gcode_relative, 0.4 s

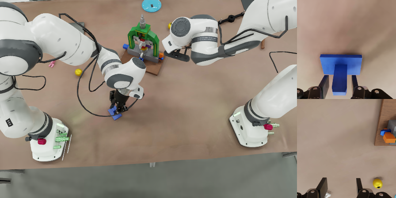R 365 -206 201, 46 -21 -86, 43 90 0, 50. L 86 185 45, -26 43 -86, -85 -53 -1, 40. Camera -315 14 1057, 41 -2 -91, -6 -100 -1

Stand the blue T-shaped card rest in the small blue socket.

T2 G91 G1 X0.2 Y0.3 Z-0.3 A0.0 B0.0 C0.0 S0.0
